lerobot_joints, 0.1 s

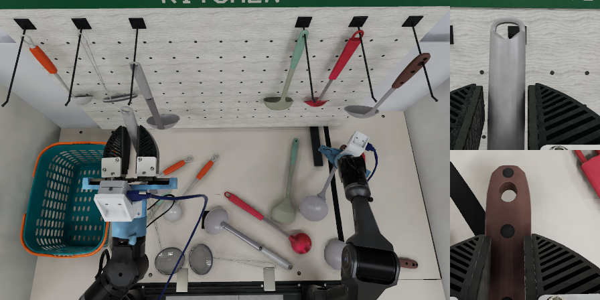R joints -10 105 -74 -19 38 37, 437 -409 68, 39 -28 -88, -56 -83 1, 18. L joints -47 66 -75 -84 -42 93, 356 165 519, 98 -2 22, -2 -100 1, 24. Camera 148 4 1021, 32 -2 -95, -2 -100 1
{"right_j1.pos": -9.8, "right_j2.pos": 105.1, "right_j3.pos": -73.8, "right_j4.pos": -18.8, "right_j5.pos": 38.0, "right_j6.pos": 36.6, "right_grip.pos": 19, "left_j1.pos": -46.7, "left_j2.pos": 66.2, "left_j3.pos": -74.6, "left_j4.pos": -84.1, "left_j5.pos": -42.3, "left_j6.pos": 93.2, "left_grip.pos": 25}

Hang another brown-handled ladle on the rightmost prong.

{"right_j1.pos": -9.7, "right_j2.pos": 104.6, "right_j3.pos": -74.5, "right_j4.pos": -18.9, "right_j5.pos": 38.3, "right_j6.pos": 36.6, "right_grip.pos": 0, "left_j1.pos": -46.7, "left_j2.pos": 66.2, "left_j3.pos": -74.6, "left_j4.pos": -84.1, "left_j5.pos": -42.3, "left_j6.pos": 93.2, "left_grip.pos": 0}
